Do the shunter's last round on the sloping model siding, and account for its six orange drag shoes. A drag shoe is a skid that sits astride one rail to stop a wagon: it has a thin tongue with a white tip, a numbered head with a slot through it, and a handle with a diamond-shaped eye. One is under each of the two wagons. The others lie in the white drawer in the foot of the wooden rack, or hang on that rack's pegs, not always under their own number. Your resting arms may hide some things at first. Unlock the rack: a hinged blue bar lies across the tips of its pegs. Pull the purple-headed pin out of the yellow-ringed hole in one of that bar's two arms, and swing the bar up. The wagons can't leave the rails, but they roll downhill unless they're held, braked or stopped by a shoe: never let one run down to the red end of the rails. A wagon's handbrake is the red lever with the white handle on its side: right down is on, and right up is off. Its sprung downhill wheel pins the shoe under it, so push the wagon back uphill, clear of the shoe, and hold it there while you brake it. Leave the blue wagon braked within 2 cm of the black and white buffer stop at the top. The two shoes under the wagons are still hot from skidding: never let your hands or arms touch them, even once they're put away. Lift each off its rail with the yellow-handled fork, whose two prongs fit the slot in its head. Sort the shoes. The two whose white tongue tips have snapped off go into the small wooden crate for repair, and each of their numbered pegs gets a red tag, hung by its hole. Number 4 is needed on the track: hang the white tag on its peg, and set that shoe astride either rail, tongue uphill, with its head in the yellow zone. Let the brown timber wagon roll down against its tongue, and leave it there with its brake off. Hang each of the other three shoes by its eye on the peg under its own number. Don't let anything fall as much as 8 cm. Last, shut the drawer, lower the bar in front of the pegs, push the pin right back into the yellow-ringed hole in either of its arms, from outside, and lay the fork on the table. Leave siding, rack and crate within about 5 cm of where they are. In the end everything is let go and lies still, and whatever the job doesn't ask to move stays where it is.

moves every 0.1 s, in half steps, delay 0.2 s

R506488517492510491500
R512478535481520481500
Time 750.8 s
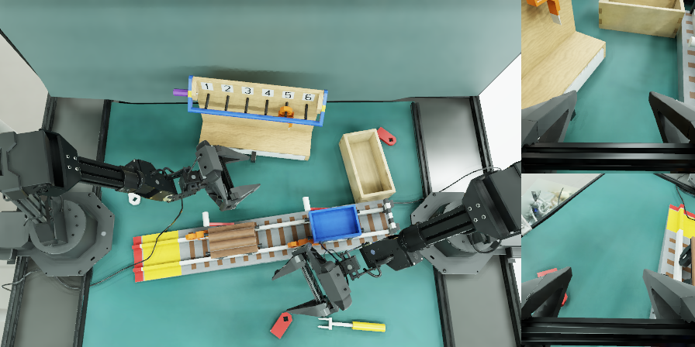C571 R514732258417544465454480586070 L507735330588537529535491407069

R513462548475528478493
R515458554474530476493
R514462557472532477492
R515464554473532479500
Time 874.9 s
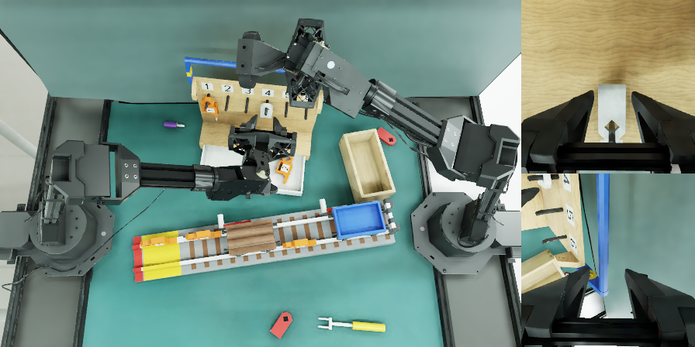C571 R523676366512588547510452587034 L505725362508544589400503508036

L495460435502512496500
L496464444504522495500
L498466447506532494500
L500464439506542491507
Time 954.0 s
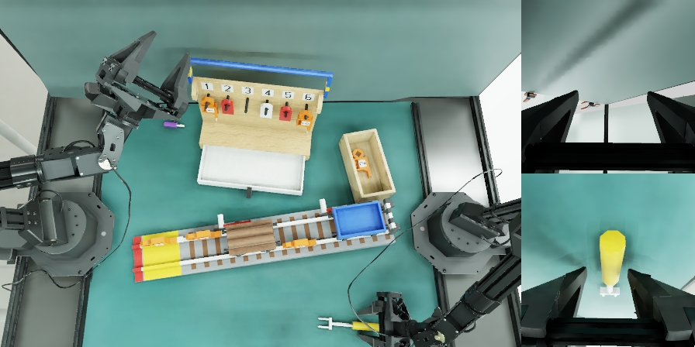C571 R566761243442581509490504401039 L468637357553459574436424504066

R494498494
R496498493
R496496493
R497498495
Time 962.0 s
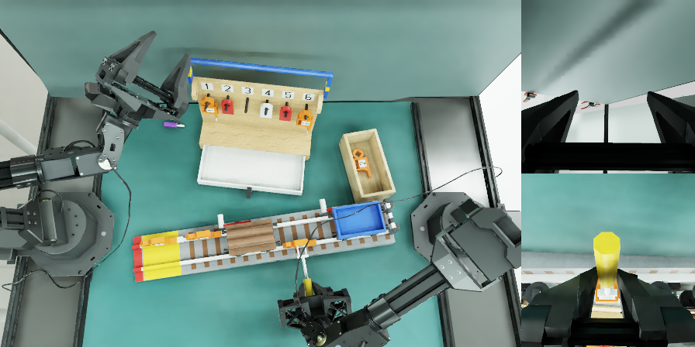C571 R532748262498580560401506488016 L468637357553459574436424504066

R501504502
hold
R500502507
R499502510
R498502513
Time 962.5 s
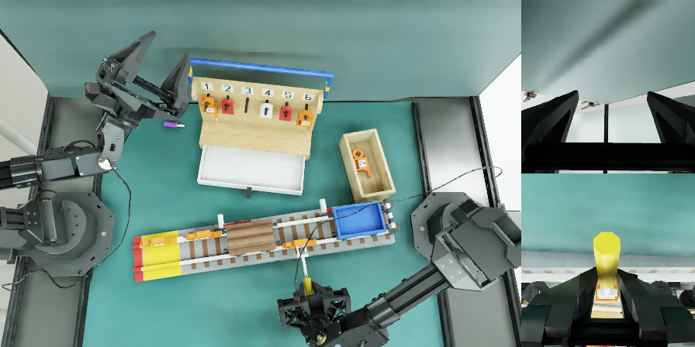C571 R533748263497580560401506488016 L468637357553459574436424504066

R498500513
R498498515
R499500517
R497500518
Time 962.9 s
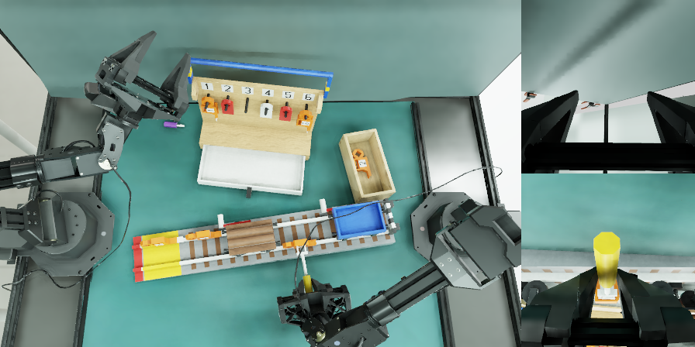C571 R532748265498580560401506487016 L468637357553459574436424504066

R497502518
R497500511
R499502506
R501502502
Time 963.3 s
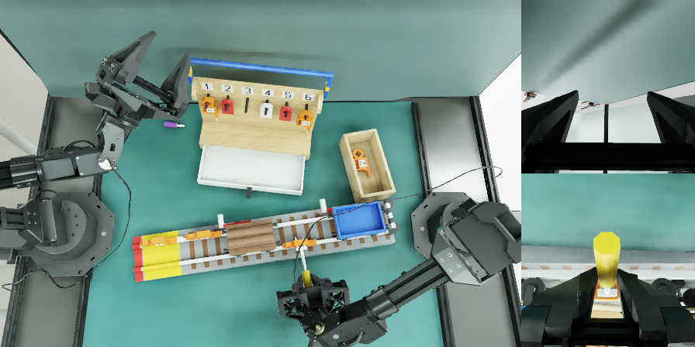C571 R532748267498580560401506488016 L468637357553459574436424504066

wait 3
R501492502
R500484500
R503470501
R506462501
R502444499
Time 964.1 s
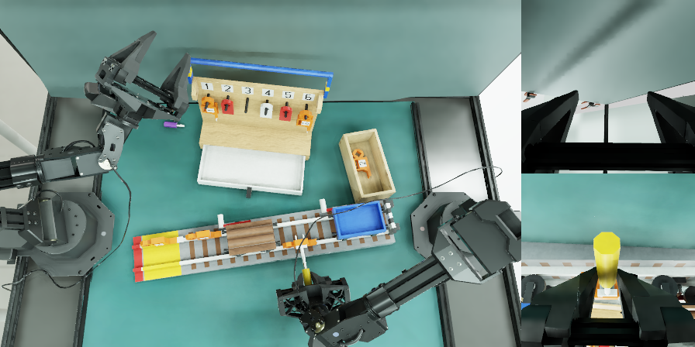C571 R532746268498580560401507487016 L468637357553459574436424504066

R498430497
R497422502499504503490
R498422508502508503490
R506434529507524503490
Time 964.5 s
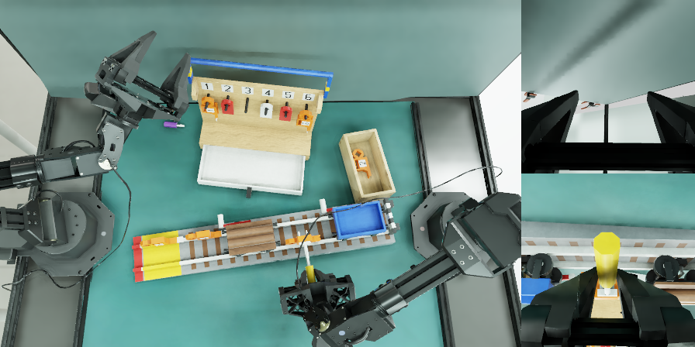C571 R533735269499579561401507488016 L468637357553459574436424504066

R513446551511536503490
R517456565511544503490
R517460569511546503490
R519464568508546505490
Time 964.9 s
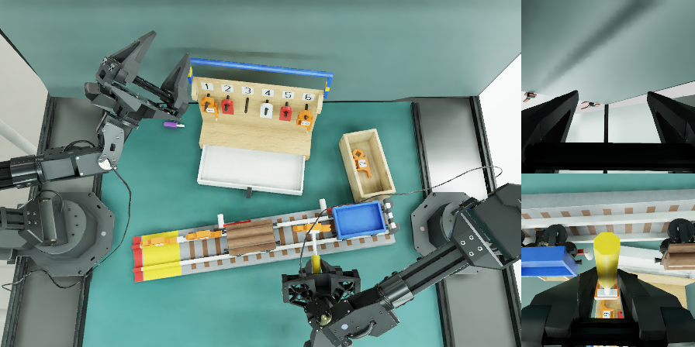C571 R536726278511575565401507509016 L468637357553459574436424504066

R521468567505546504490
R522474569502548503490
R523480568501548502490
R524486570501548502490
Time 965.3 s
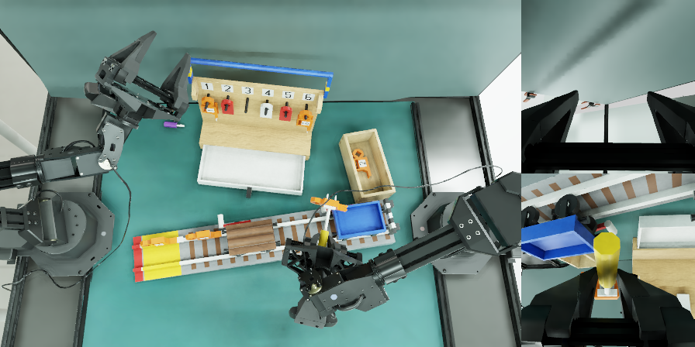C571 R539722289526574563406505532016 L468637357553459574436424504066

R523492568501548502490
R524498570501548502490
R526504569500548500490
R529510569500546500490
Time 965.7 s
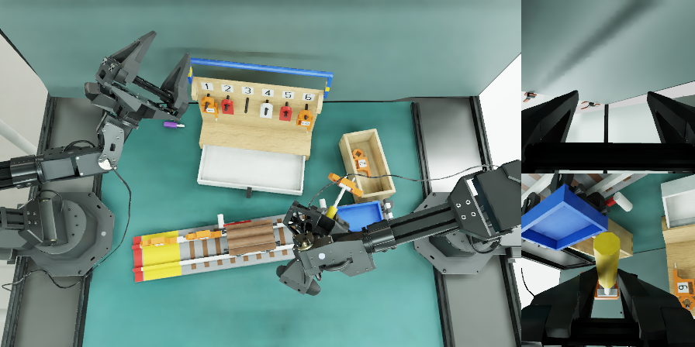C571 R542720303543574552421504561016 L468637357553459574436424504066

R528514567500546500490
R528522567500548500490
R527526566500548500490
R526534569500548500490
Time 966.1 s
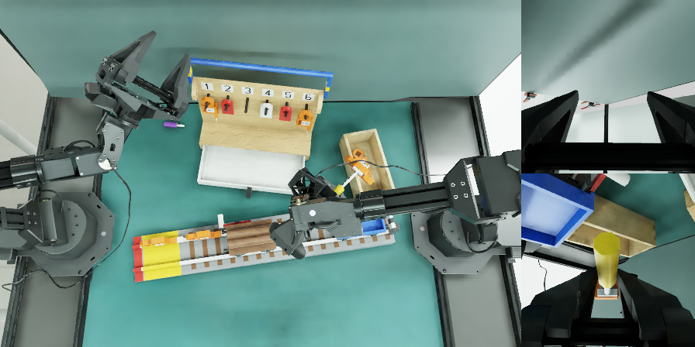C571 R546722315554574540438503578016 L468637357553459574436424504066

R524544565498546501490
R516536542498530501490
R513536536497526502490
R512538530497524502490
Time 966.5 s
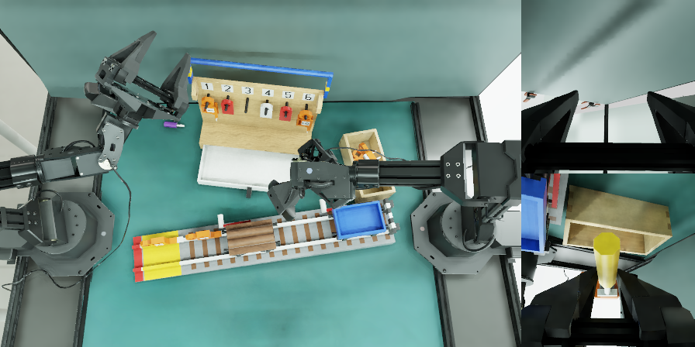C571 R550725327560576524460502592016 L468637357553459574436424504066

R511538533497526502490
R512532528498522501490
R509532518498516501490
R506532513497512499490
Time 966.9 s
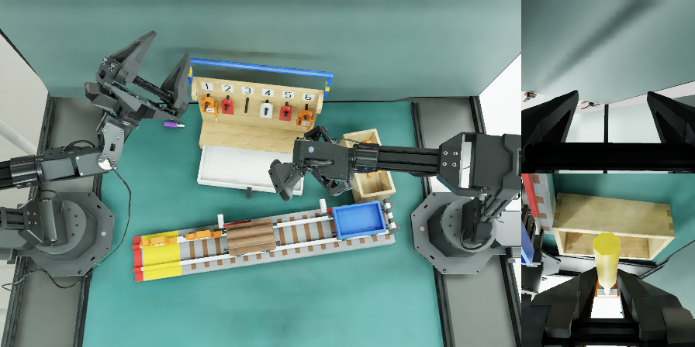C571 R552729333559579516473502596016 L468637357553459574436424504066

R505530511497512499490
R505528508499510498490
R505528508499510498490
R505528508499510498490
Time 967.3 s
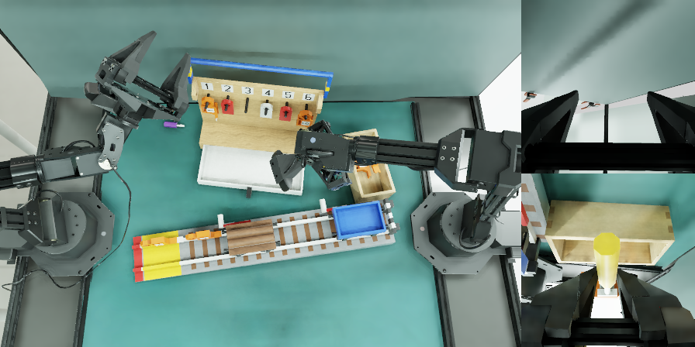C571 R552732335558580512478502597016 L468637357553459574436424504066

R504528510499510498490
R504524507498508497490
R504518502498506497490
R503516501
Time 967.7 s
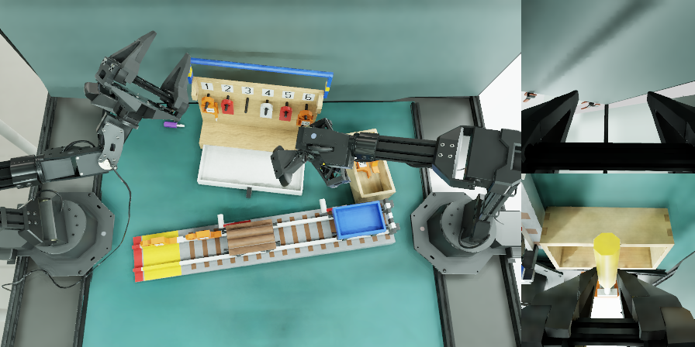C571 R553734337558581510482501598016 L468637357553459574436424504066

R502514499
R502514499
R502514499
R501510497
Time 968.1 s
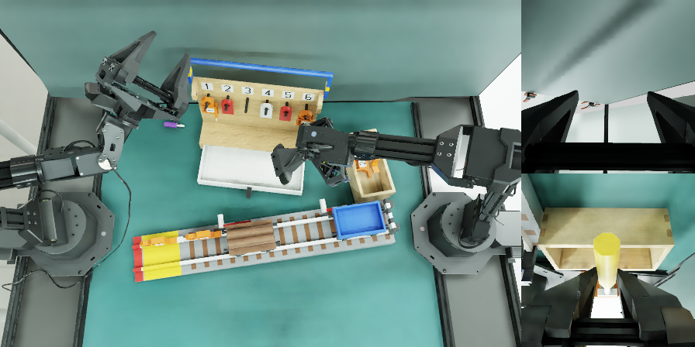C571 R553735337558581509482502598016 L468637357553459574436424504066

R502506499
R500502500
hold
hold
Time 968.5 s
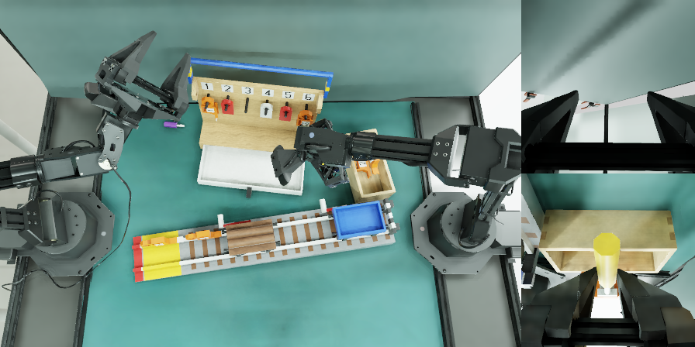C571 R553736337559580508483502599016 L468637357553459574436424504066

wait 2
R500518500
R500536500
R500546500499498503490
R499546498
R502526499498500515490
R504508500495500526490
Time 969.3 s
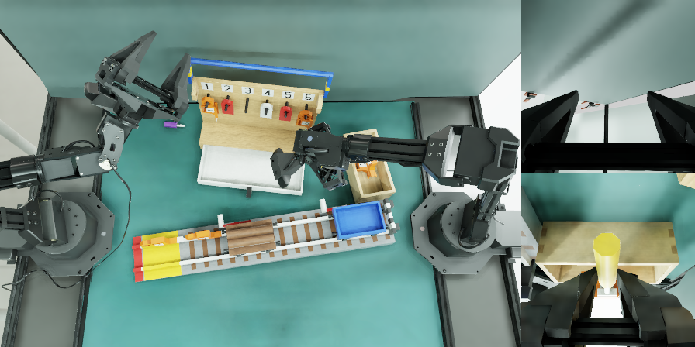C571 R553742337558581508483502598016 L468637357553459574436424504066

R507486503493500538490
R507472503494500544490
R507468503494500546490
R507470500492498545490
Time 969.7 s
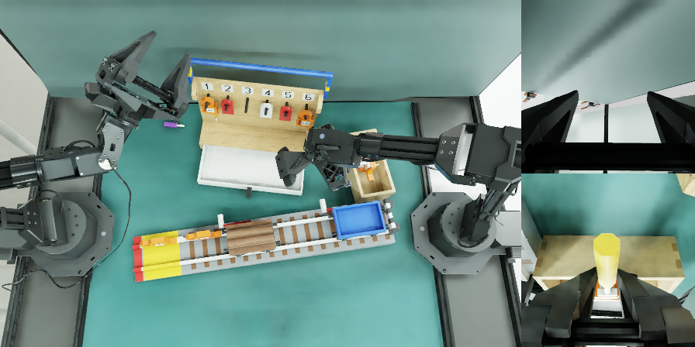C571 R554743337543590505483503599016 L468637357553459574436424504066

R507472500492498545490
R510472501495500545490
R511472503495500545490
R514474503492500545490
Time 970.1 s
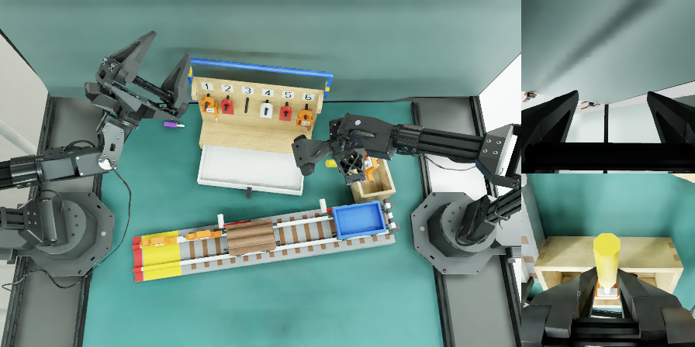C571 R556738337519598500482504598016 L468637357553459574436424504066

R514474503492500545490
R514474503492502545490
R507484503497502530490
R501492502498502515490
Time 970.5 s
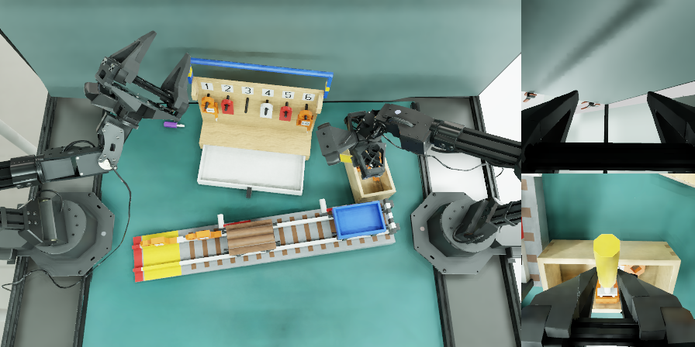C571 R559733338493600495480504598016 L468637357553459574436424504066

R485488495
R474476493
R465468493
R458462493
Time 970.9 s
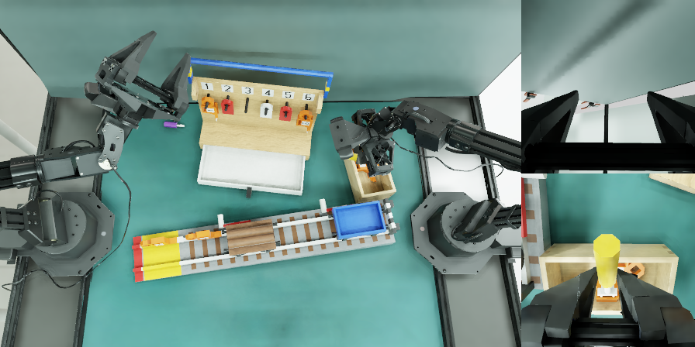C571 R558730338488599493482504598016 L468637357553459574436424504066

R458460493
R458460493
R468446494
R476432496
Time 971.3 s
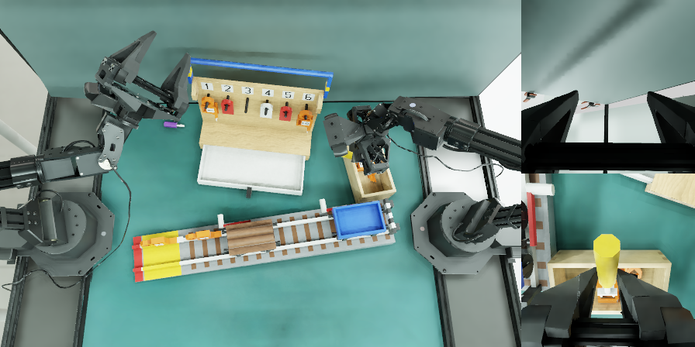C571 R554725337487599494482504598016 L468637357553459574436424504066

R485448498
R487468498
R487484498
R487486498
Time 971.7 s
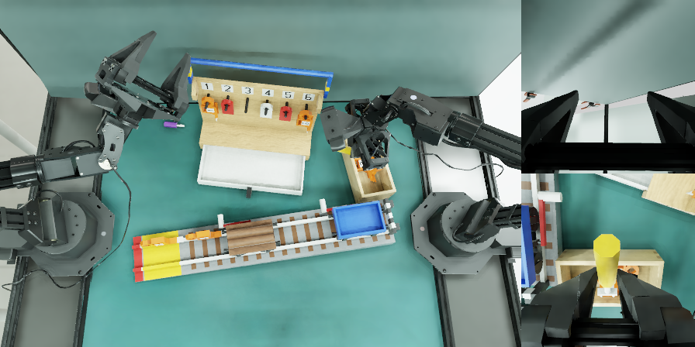C571 R553718337488599493482505598016 L468637357553459574436424504066

R485486498
R489492497
R493494500
R496496500
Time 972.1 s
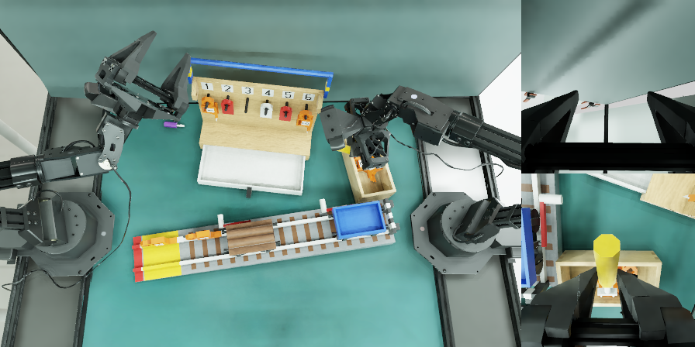C571 R552717337487599494481504598016 L468637357553459574436424504066

hold
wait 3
R489490474499506494490
R477480448498512485490
R469474432497512480490
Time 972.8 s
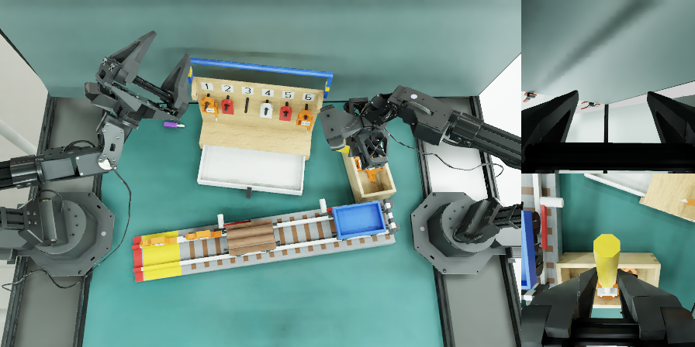C571 R550715335488599494485504599016 L468637357553459574436424504066

R480486453499506487490
R481494455498508485490
R477494448497514480490
R469492432495514477490
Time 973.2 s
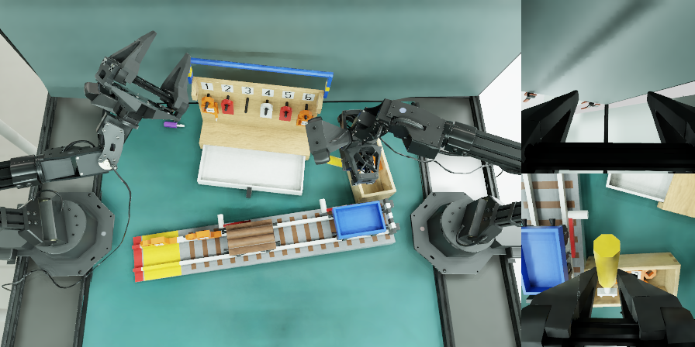C571 R546711325495600493493506600016 L468637357553459574436424504066

R468498426495512477490
R469504427497514476490
R469508427497514476490
R467512428497514476490
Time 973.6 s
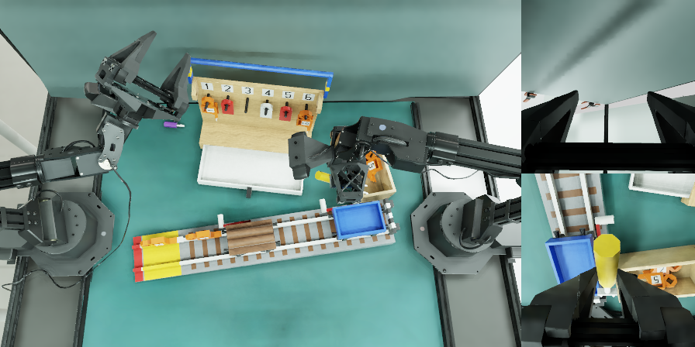C571 R540710314506599491503509600016 L468637357553459574436424504066

R467518428497514476490
R467520428495514477490
R468526430496514479490
R471530431496514479490
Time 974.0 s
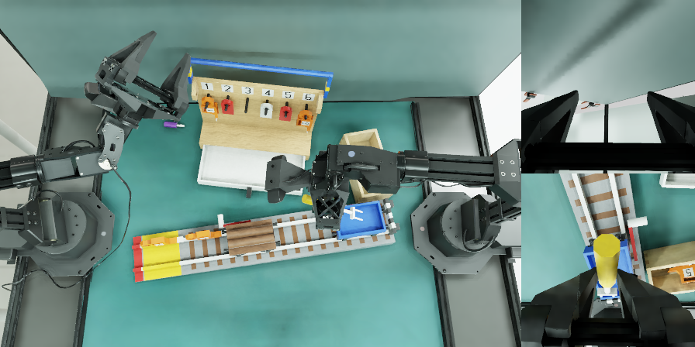C571 R534712301517598487514510598016 L468637357553459574436424504066

R471534431496514479490
R471538431496514479490
R470542434497514480490
R473544434497514480490
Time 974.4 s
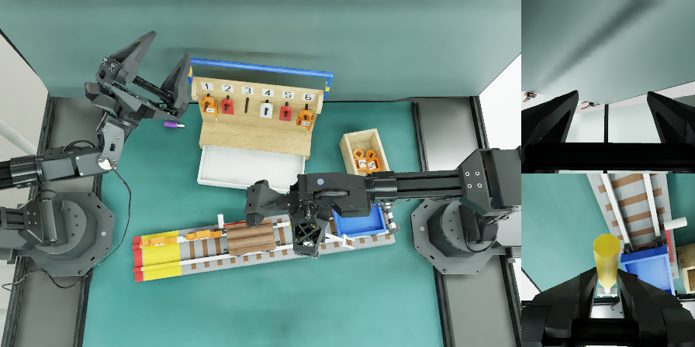C571 R528719287528594482526510596016 L468637357553459574436424504066

R485530460499508487490
R486532462499508487490
R480538456498510485490
R475548445497512483490
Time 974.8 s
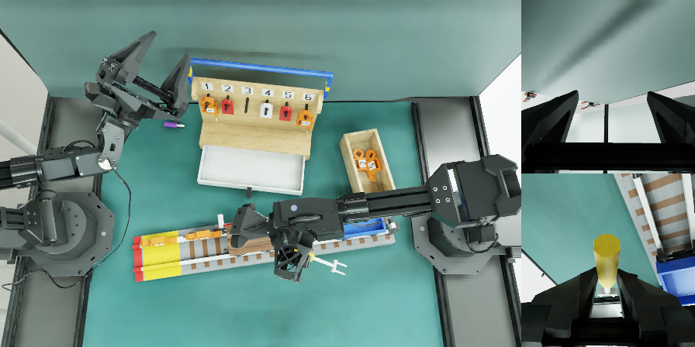C571 R525724279534592479533509594016 L468637357553459574436424504066

R487532461497506488490
R487534464498506489490
R482540459499510487490
R478552450498512485490
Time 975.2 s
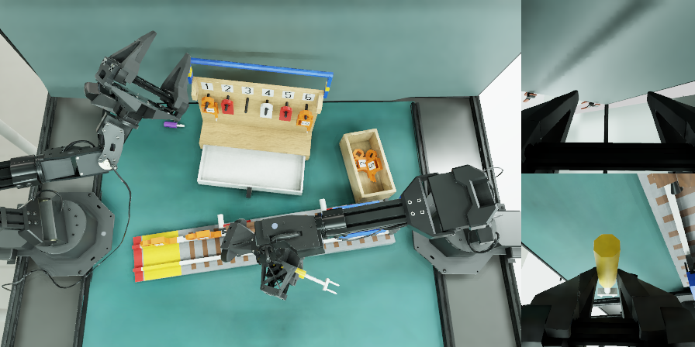C571 R521731271539589476539508592016 L468637357553459574436424504066

R489534464498506489490
R489536464498506489490
R483544461497508488490
R480554453498510485490
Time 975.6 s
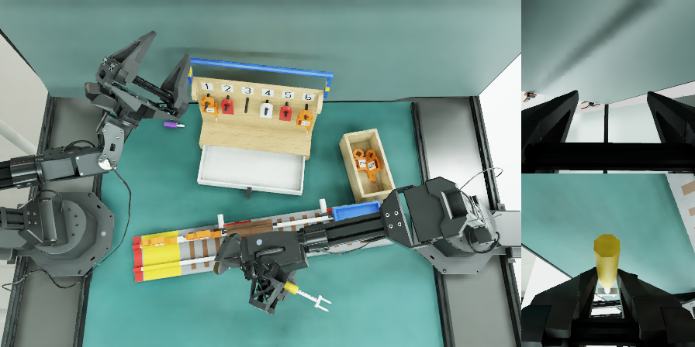C571 R518740263544585471546506588016 L468637357553459574436424504066

R489534467498506489490
R493528474497504492490
R491528478499504494490
R493530481500504493490
